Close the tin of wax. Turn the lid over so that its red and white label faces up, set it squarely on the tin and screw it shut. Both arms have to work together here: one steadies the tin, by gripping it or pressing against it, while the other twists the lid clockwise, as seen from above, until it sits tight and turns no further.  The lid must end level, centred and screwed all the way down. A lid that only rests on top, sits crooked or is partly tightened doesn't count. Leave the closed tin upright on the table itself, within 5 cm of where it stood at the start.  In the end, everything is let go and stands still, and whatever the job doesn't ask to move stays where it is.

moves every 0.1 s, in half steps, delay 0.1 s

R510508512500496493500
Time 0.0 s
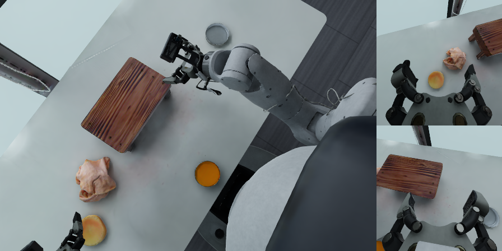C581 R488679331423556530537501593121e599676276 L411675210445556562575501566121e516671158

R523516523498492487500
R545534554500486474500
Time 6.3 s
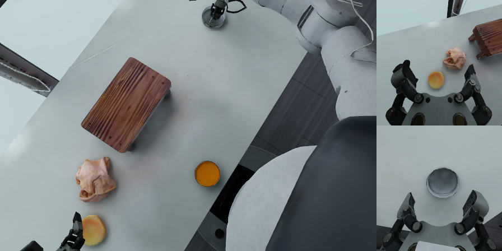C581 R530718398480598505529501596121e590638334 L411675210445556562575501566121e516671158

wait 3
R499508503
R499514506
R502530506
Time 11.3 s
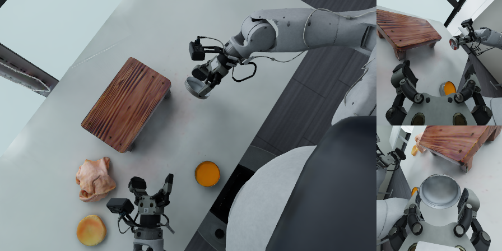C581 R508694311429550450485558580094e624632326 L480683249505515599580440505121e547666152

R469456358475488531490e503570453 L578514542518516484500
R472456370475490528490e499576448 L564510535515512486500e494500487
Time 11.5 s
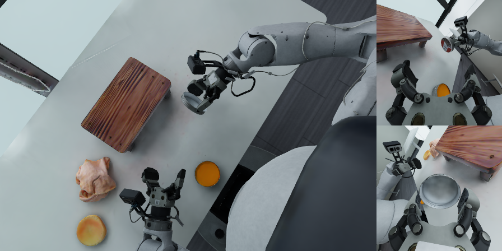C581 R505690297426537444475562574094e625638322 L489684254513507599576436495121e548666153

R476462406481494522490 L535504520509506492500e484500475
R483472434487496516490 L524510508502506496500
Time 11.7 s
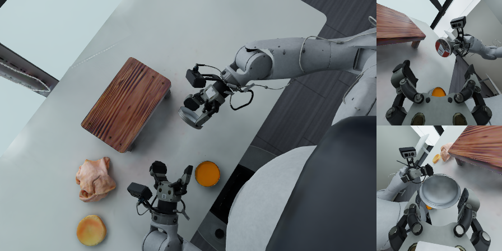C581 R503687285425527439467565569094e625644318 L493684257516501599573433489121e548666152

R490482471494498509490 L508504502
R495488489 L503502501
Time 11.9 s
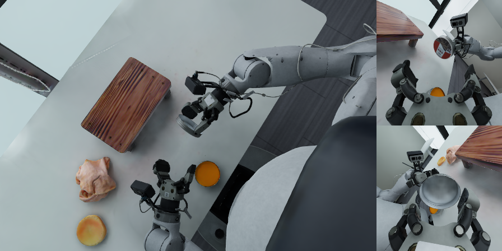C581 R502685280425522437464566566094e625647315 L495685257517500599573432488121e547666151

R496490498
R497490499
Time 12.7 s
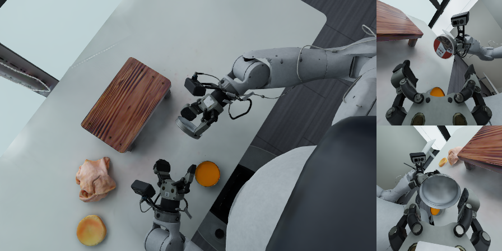C581 R501684279425520437463566565094e624648315 L495685257517500598572432488121e547666151

hold
R497500499491498497490 L501498504503502505500
R496500498483498492490 L500496507507504510500
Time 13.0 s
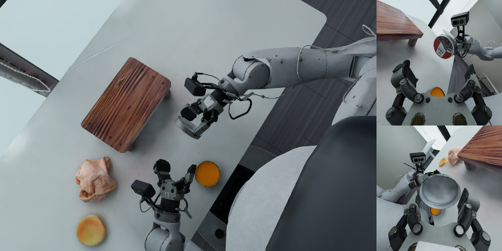C581 R501683279425519436463567564094e624648315 L496685257518500598573433487121e546666151

R494506494465496483490 L497494514513506520500
R492506491450492475490 L496492519519508526500e395506438
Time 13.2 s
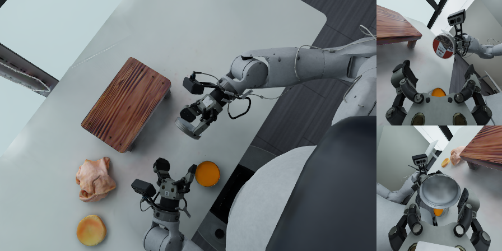C581 R501683278427516434465574557094e622649315 L495684258519497598576437483121e543667150

R487508492440490470490 L500496522522516533500e354500431
R483506492433490467490 L505498523524518540500
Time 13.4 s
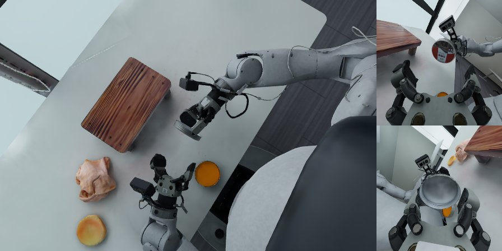C581 R500682277431509429471587539094e619652316 L494683260522491597581446477121e533667145

R483506489431490468490 L503494527524518540500
R482506488433490470490 L503494527522518538500e397496515
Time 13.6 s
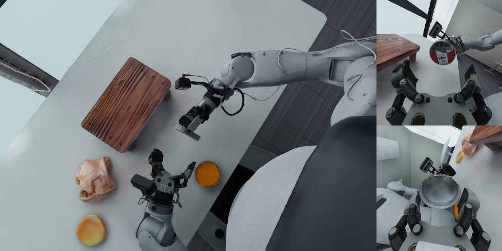C581 R499682276434498425480597515094e614655315 L494682263529486595586461468121e520667142

R484508487446492476490 L503494529518514531500e425498525
R486506485458494480490 L504496531514510525500
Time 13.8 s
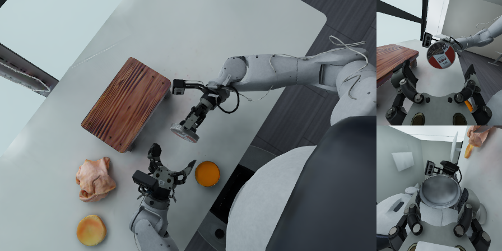C581 R497682274436487424490599492094e610659313 L495681265536482592588475460121e511667144

R488504486475496488490 L511498536509504513500
R491504487488498493490 L514498539503502505500e470498520
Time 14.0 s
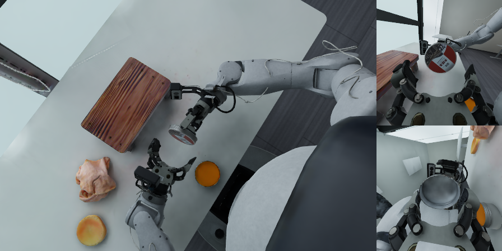C581 R496682273436481425496598479094e607661311 L495681268540481590589483457121e507667147

R495502492 L519498536e466494513
R497504495 L517500530
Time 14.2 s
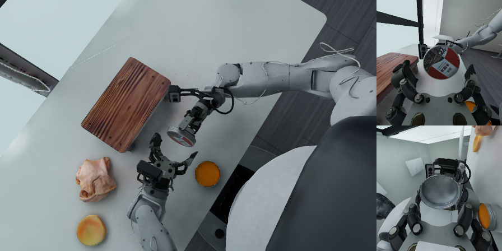C581 R495682271436480425498597476094e606662310 L497681272540481590589484457121e505667149

R498504497 L514502522
R501504497 L508500516
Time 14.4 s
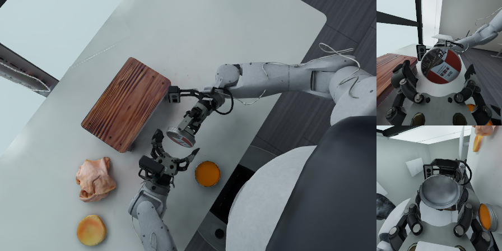C581 R495682271436480426498597475094e606662310 L498681275541481589588485456121e503667150

R502504499 L503500508501498502460e476492499
R502504499 L502500503501498502460e475490495
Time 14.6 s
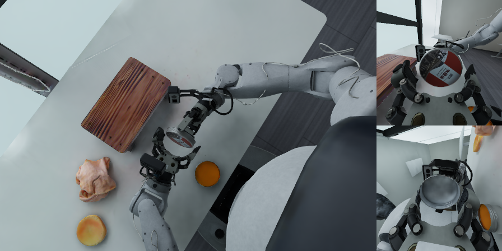C581 R495682271436480426498597475094e606662310 L499680276540480589589485457109e501667150

R502504499 L502502499498502501469
R503502498 L500500500500500500474
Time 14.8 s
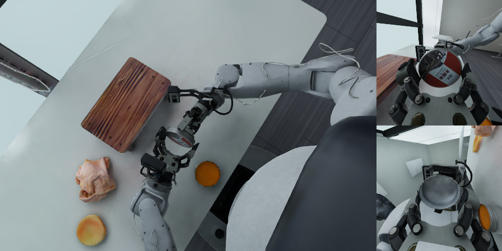C581 R495682271436480426498597476094e606662310 L499681276540481589589485457105e500666150

R503502498 L500500500500500500474
L500500500501500502474
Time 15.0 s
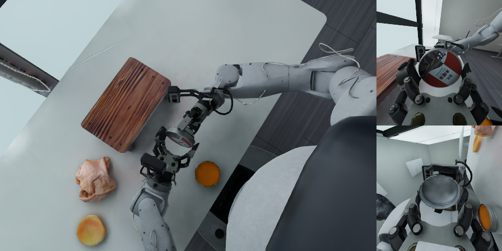C581 R495682271436480426498597475094e606662310 L499681276541481589589484456105e500666150

hold
hold
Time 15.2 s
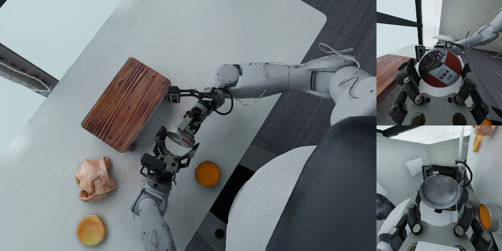C581 R495682271436480426498597476094e606662310 L499681276541480589589485456105e500666150

hold
hold
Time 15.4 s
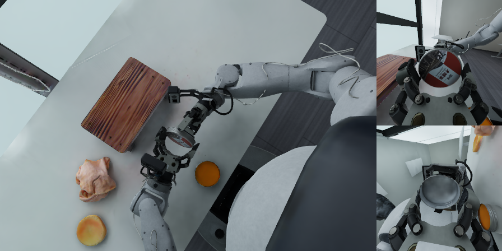C581 R495682271436480426498597476094e606662310 L499681276541481589589485456105e500666150

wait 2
R499502498500500500528
R499502498500500500528
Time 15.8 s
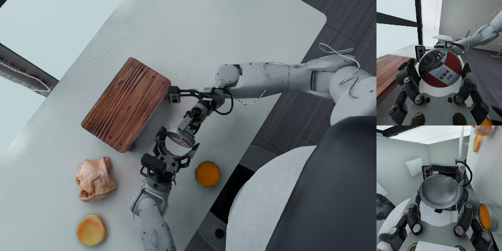C581 R495682271436480426498597475096e606662310 L499681276541481589589485456105e499666150

R500500500501500502522
R498498504503502501506
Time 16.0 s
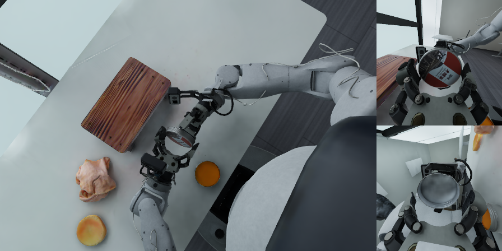C581 R495682270437480425499597475118e606662310 L499681276541481589589486456105e499666150

R496498505
R498496504
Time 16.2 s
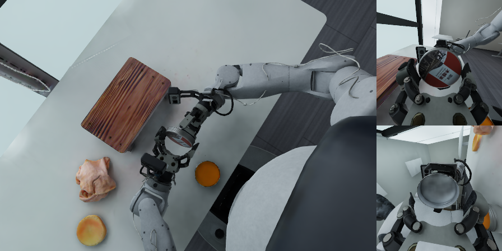C581 R495682271436481425499597476121e606662310 L499681276541481589589486456105e499666150

hold
R503500508
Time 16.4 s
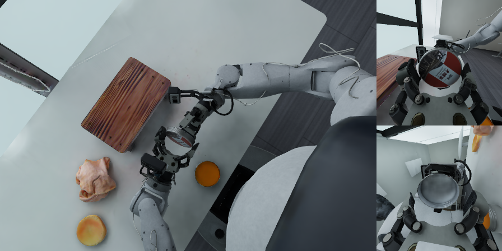C581 R495682271436481426499597476121e606662310 L499681276541481589589486456105e499666150

R506502513
R517508534
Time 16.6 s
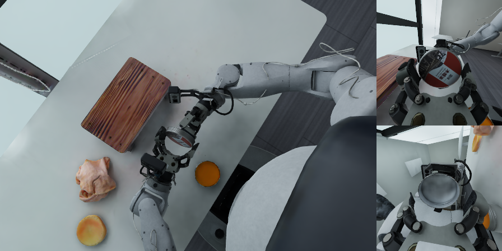C581 R495682271436480425498597476121e607662310 L499681276541481589589486456105e499666150

R527516556503500498500 Le471488495
R536520577518494488500 L502508492493502504490e459478481
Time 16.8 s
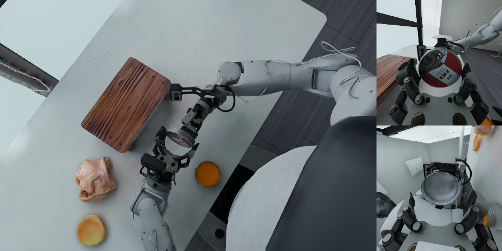C581 R498682274437480425498597476121e607661312 L499680276540480589589485457105e498665150

R541518585533488481500 L506518480485508514490
R540504591553480472500 L509528458474512526490
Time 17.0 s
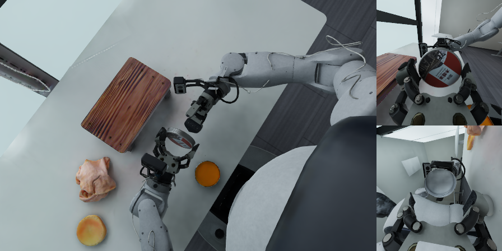C581 R502685282439489422504598483121e609657315 L499682275542485589588486456105e495663148

R539494585566472466500 L509538441464516536490
R537484586577468464500 L512548423453520545490
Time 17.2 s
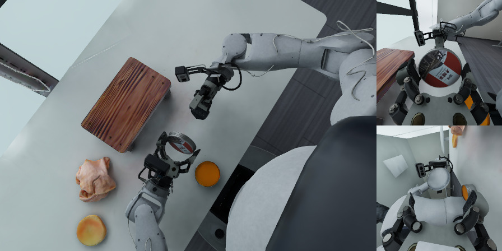C581 R506686290446512417517598503121e610649322 L501686270548500588587490453105e492660143

R535484587579466463500 L513550415449522550490e439426440
R534480585580464462500 L515552409446524552490e439424454
